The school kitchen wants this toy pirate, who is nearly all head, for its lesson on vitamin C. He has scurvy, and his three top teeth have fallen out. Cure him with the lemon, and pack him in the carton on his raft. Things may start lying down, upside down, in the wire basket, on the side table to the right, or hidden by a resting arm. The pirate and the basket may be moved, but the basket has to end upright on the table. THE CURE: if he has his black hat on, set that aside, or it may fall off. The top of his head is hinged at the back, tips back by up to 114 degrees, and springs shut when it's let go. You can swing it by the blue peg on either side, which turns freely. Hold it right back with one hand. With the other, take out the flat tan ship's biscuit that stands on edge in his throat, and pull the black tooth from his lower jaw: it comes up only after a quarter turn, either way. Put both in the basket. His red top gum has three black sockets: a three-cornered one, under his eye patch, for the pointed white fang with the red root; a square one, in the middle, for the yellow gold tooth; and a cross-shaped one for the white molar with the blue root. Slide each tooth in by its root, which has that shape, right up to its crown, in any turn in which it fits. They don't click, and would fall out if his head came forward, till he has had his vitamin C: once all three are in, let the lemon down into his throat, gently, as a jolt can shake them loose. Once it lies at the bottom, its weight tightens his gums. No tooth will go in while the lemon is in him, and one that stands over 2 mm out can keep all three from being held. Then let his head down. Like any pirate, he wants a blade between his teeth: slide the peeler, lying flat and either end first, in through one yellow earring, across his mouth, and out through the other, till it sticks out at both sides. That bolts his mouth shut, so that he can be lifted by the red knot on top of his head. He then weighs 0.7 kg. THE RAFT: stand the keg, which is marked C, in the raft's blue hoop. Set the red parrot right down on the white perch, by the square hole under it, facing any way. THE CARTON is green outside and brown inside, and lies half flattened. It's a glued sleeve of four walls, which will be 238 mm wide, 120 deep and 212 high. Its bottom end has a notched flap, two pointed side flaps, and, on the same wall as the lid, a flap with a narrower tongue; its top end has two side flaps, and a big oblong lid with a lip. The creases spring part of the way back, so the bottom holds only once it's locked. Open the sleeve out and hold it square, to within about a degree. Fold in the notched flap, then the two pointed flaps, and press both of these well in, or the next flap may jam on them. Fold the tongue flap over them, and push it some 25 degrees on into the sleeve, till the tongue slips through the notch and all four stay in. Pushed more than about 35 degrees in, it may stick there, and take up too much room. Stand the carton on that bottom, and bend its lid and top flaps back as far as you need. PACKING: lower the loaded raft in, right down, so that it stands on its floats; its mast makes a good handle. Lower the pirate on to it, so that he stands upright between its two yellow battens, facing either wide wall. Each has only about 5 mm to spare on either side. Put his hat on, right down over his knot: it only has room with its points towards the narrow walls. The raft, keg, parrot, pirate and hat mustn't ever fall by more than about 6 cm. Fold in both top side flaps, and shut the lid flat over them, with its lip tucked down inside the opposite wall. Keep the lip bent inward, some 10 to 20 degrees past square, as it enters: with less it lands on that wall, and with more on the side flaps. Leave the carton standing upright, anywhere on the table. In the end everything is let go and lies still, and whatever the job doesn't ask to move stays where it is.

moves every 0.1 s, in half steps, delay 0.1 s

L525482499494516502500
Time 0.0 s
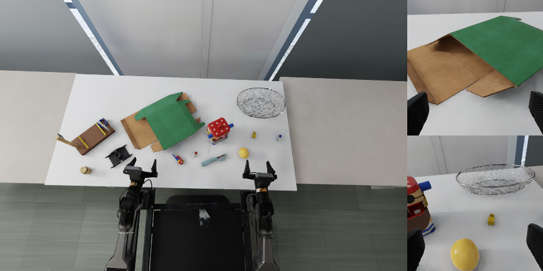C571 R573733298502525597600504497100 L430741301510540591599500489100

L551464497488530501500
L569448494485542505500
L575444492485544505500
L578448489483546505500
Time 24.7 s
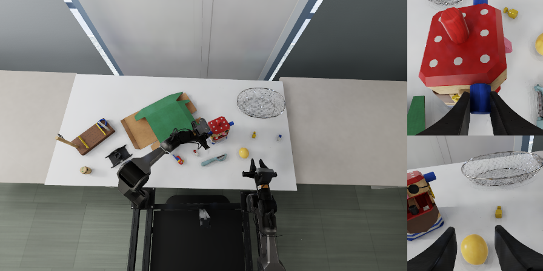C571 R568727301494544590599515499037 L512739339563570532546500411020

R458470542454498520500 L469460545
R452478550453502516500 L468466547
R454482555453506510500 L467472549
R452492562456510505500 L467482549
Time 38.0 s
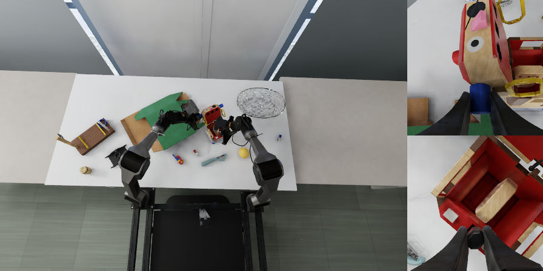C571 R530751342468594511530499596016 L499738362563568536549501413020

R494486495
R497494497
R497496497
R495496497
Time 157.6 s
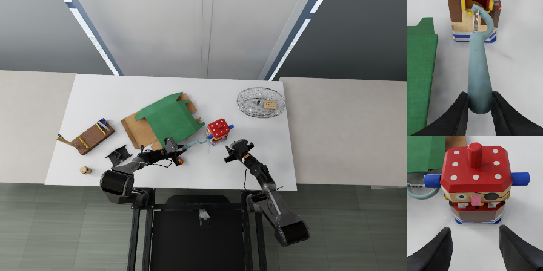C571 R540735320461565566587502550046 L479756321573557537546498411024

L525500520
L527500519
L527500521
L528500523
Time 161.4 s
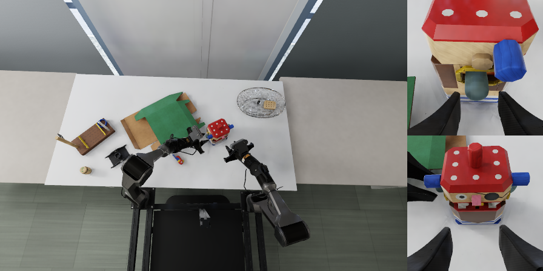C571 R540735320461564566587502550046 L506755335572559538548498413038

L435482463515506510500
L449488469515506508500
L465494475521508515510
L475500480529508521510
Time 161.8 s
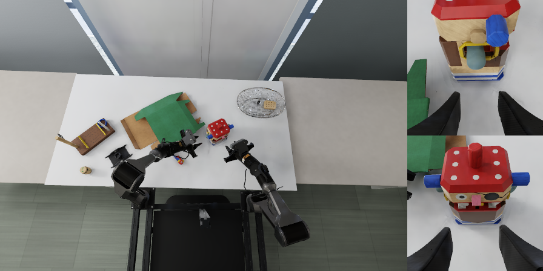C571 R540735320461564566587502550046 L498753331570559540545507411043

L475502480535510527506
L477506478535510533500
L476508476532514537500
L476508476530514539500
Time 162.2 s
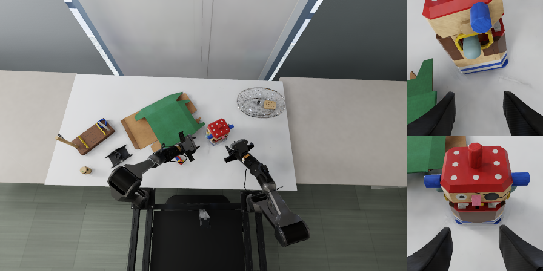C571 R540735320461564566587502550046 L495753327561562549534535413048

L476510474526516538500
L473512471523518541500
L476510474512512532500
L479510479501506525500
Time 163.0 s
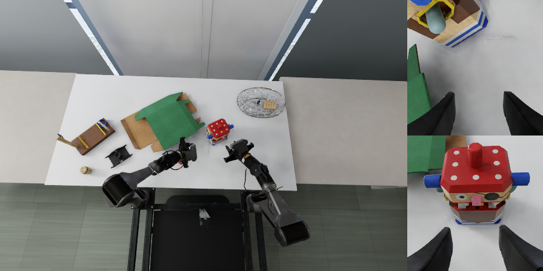C571 R540735320461564566587502550046 L488757318539581544507545411048

L476506474494514537500
L477506473499522538500
L478504475503528539500
L479502477506532540500
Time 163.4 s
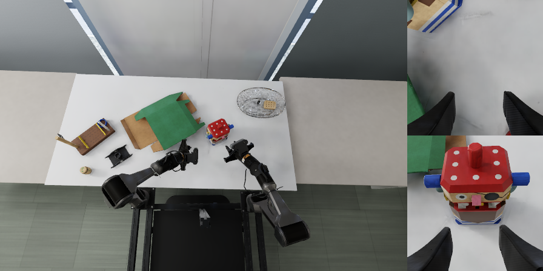C571 R540735320461564566587502550046 L485758314528588539491543410048

L479502479506532540500
L480502481506532540500
L480504481506532540500
L478506482504532543500
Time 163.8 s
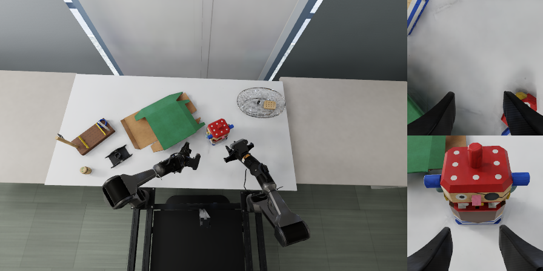C571 R540735320461564566587502550046 L482758310516591538466541415048

L477510480503532545500
L475510480503532545500
L476510482503532545500
L476508484503532545500
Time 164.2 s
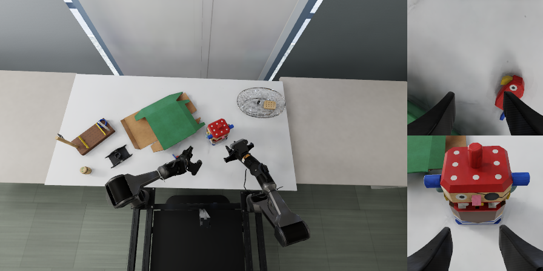C571 R540735320461564566587502550046 L480760306501593537441530425048

L476508484503532545500
L475506485503532545500
L475508486505532544500
L476510488505532544500
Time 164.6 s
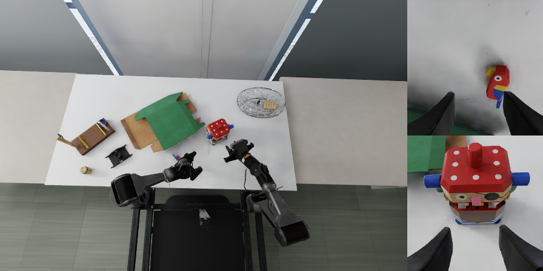C571 R540735320461564566587502550046 L478761303488592539425518436048

L479514498504524536500
L483516505503516524500
L484516509503508516500
L486516508502508514500
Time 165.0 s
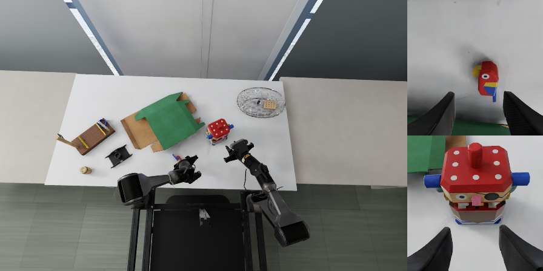C571 R540735320461564566587502550046 L476763303480589541418507444048

L486518508501506512500
L483518507501508512500
L485516506501506510500
L487512504500504508500
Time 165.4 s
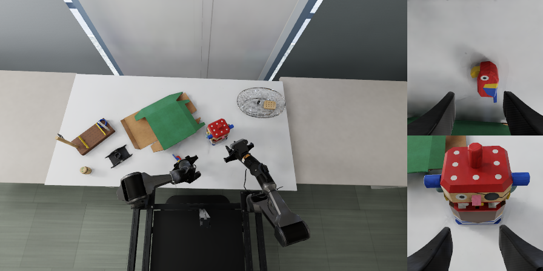C571 R540735320461564566587502550046 L475765304477588542416504446048

L488508503500504506500
L490506503500502506500
L490506503
L490506503
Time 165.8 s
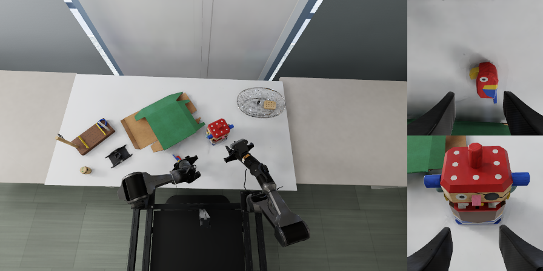C571 R540735320461564566587502550046 L475765304477588542416504446048

L490504503
L490504503
L490502503
L490502503
L490502503
L492502502
L492502502
L492502500
L492502500
L492502500
L492502500
L492502500
L494502500
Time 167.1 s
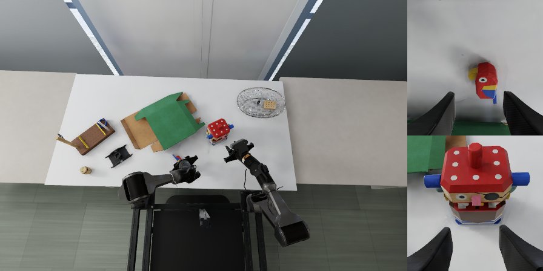C571 R540735320461564566587502550046 L474766304476587542415503447048

L496502499
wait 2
L484510509499498502500
L474520516498496507500
L477520515497498505500
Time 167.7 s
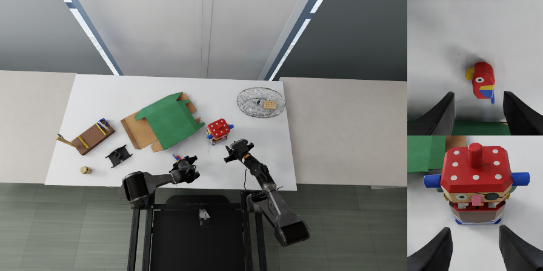C571 R540735320461564566587502550046 L472767305474587542416500446048

L487524514
L494524514
L496526514
L497520511
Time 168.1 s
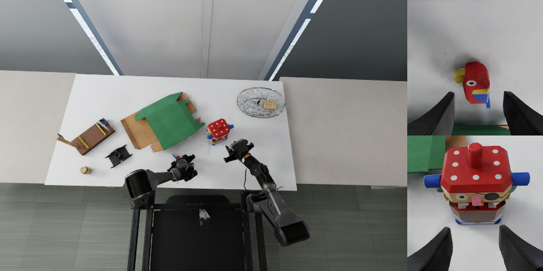C571 R540735320461564566587502550046 L469771307472587541415498447048

L498518509
L498516509
L498518509
L498518509
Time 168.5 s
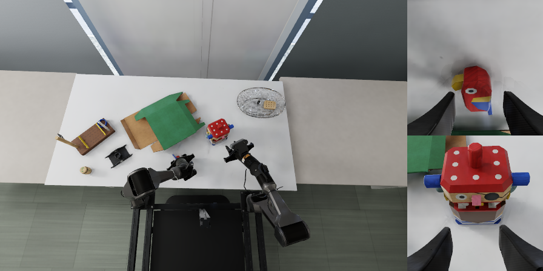C571 R540735320461564566587502550046 L468774308472587541415498447048

L498516507
L499510504501498498492
L501506502501496498492
L502504501499496498485
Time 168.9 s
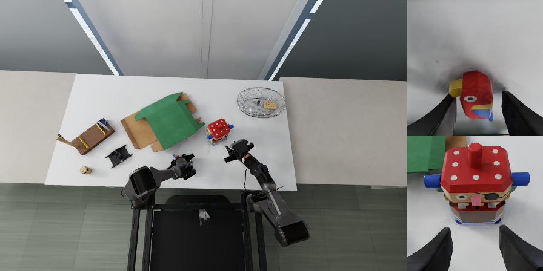C571 R540735320461564566587502550046 L468775309472587542415498447039

L502502501499498498485
L502502501499498496485
L504500501499498496485
L504500501501498496485
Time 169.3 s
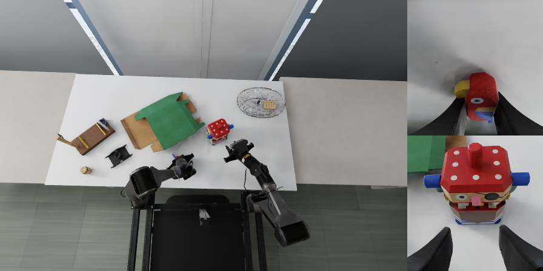C571 R540735320461564566587502550046 L468776309472587541415498447026

L504500501501498498485
L504500501499498496492
L504500501499498496492
L504500501499498498492
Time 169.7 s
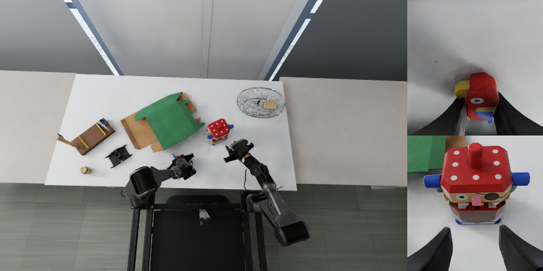C571 R540735320461564566587502550046 L468776309472587541415498447026

L504500501
L504500501
L504500501
L504500501
L504500501
L504500501
L504500501
L504500501
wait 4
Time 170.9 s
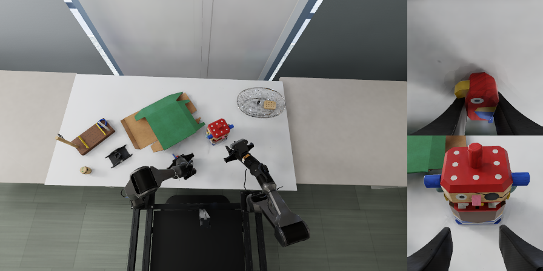C571 R540735320461564566587502550046 L468775309472587541416498446026

hold
L500470500
L500440500
L496416499502492487490
L489406499504484478490
L485420500504476470490
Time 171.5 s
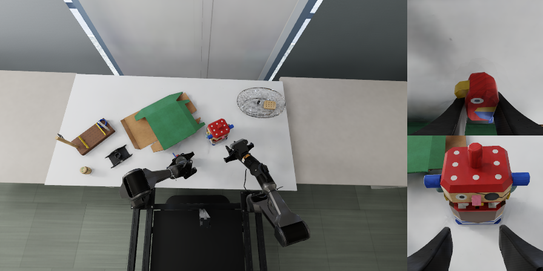C571 R540735320461564566587502550046 L469765309477588541418505443026

L485436500502472466490
L487452500502470464490
L489460499502470464490
L489466499501470462490
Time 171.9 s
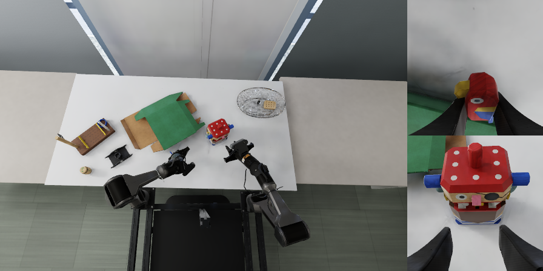C571 R540735320461564566587502550046 L467755310487591539430520431026

L492468500503470462490
L494470502503468460490
L495470504503468460490
L498472507503466460490
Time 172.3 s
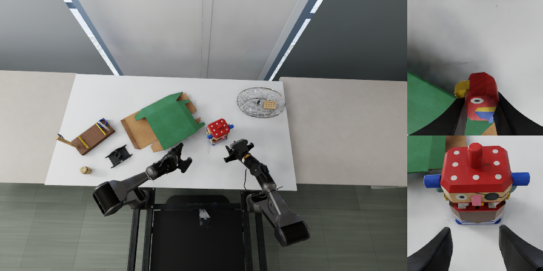C571 R540735320461564566587502550046 L466750311502592540452536420026

L498472507503466462490
L497474511503466462490
L498474513503466462490
L498476515501464462490
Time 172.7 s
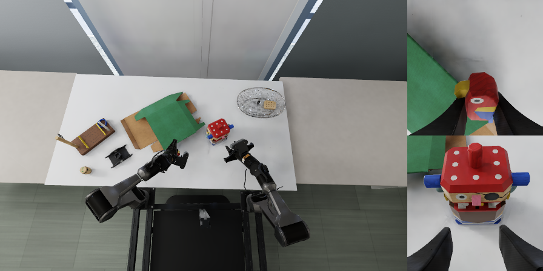C571 R540735320461564566587502550046 L465745314512590542476544413026

L497476518501464462490
L496476520501462462490
L496476522501462462490
L495478525501462462490
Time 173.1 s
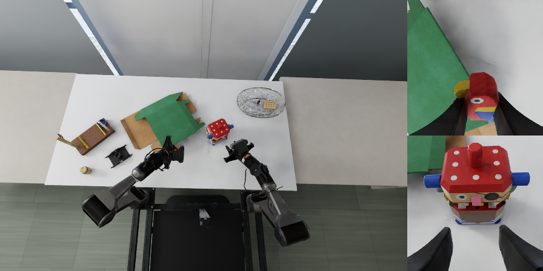C571 R540735320461564566587502550046 L464742317519587545500546411026

L491480528502462464490
L490480530502462464490
L488480531502460464490
L486482531502462466490
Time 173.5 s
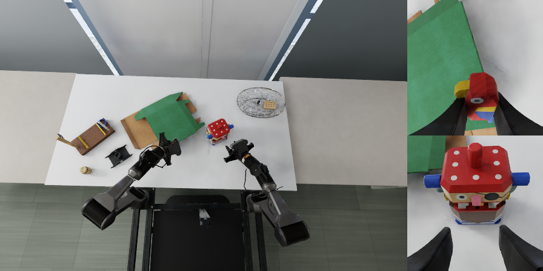C571 R540735320461564566587502550046 L462740322525583550527544414026

L485484527504466470490
L488486522503472474490
L489488518503478480490
L490488515503480482490
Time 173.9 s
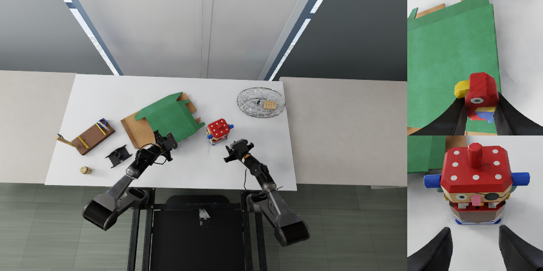C571 R540735320461564566587502550046 L460738326527579555546539421026

L490490515504482484490
L490490515502482485490
L489492514502482485490
L493494511503486489490
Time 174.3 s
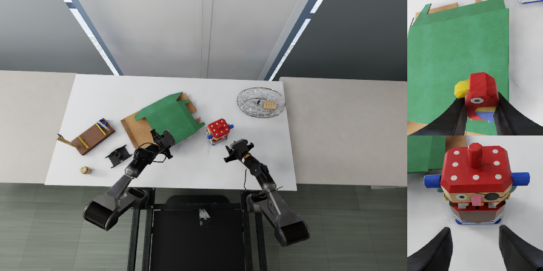C571 R540735320461564566587502550046 L458737329527577557556536425026

L498494507502492493490
L499496502501496496490
hold
hold
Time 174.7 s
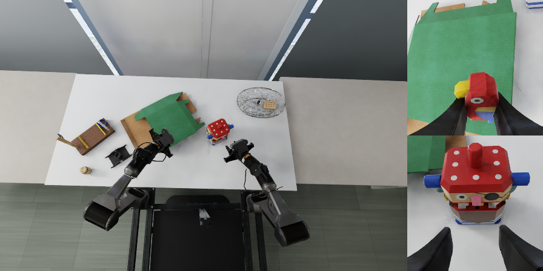C571 R540735320461564566587502550046 L458737330527576559559535427026

L489494514503486489490
L476492526503472480490
L467490535504462472490
L461490539504458470490
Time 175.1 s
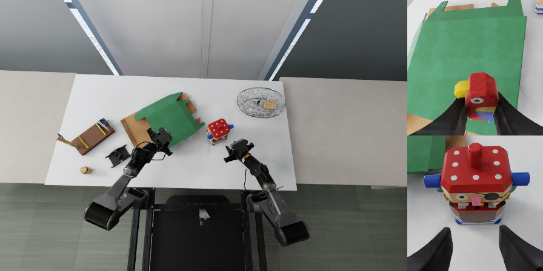C571 R540735320461564566587502550046 L455735333526574563570531435026

L457492538504458470490
L454492536504458470490
L446488543510460476490
L439482547515460481490
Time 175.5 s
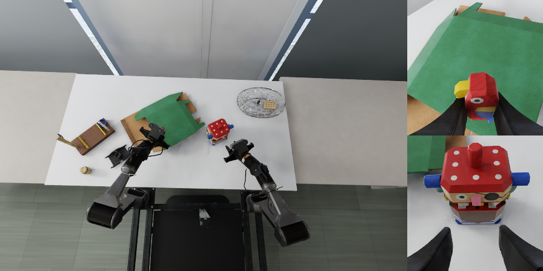C571 R540735320461564566587502550046 L447734339522568570586520454026

L451484538515472487490
L453482533517478493490
L451480533518480499490
L440472537523478501490
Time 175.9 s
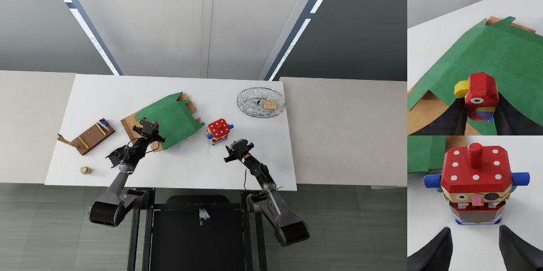C571 R540735320461564566587502550046 L439730346514561578593519469026

L430466537528474502490
L434466532526478503490
L447472524521482502490
L456476519517486501490
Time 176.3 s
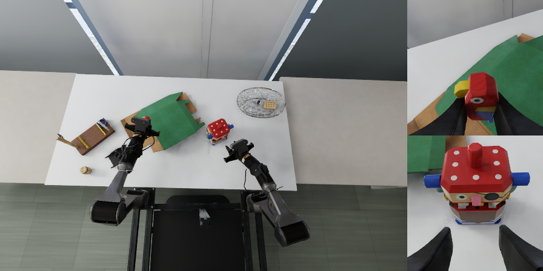C571 R540735320461564566587502550046 L429725351502550587596523484026

L444474516520482503490
L429470515521476502490
L433470512521476502490
L429482498515472495490
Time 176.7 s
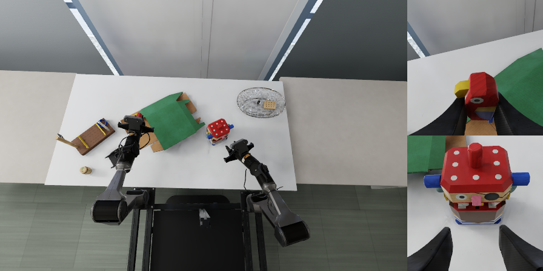C571 R540735320461564566587502550046 L419720354492540591597525498026

L421496488508468491490
L433504484503472491490
L431506479503468489490
L426506474502466487490
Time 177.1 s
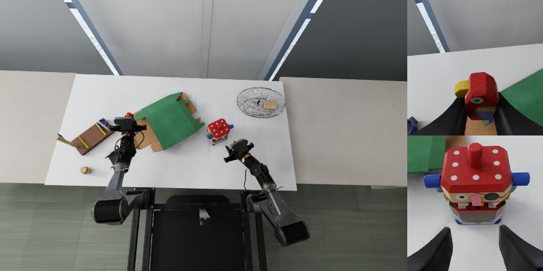C571 R540735320461564566587502550046 L407721352479539590597519514026

L434506476503470489490
L433506470503468489490
L430506462503466489490
L440506466503470491490
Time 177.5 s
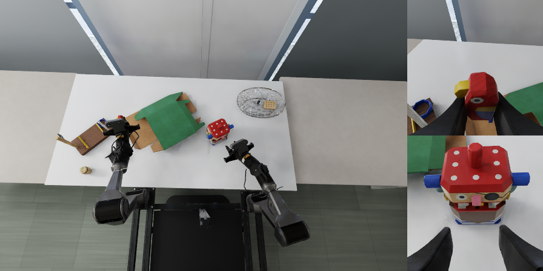C571 R540735320461564566587502550046 L396723348466541584594512532026

L438506460503468489490
L434506455503466489490
L444504458502472491490
L447506455503470491490
